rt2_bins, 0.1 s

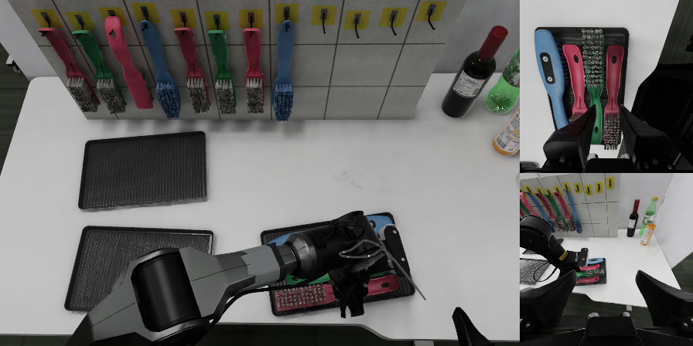R 102 -283 259, 86 16 -48, 13 -99 -10, 99. L 192 -117 64, 1 -6 -100, -98 -18 0, 37. Camera -6 -2 853, 46 4 -89, 3 -100 -3

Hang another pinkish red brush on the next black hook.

0 128 128 128 128 128 128 0 128 127 128 128 128 128 161
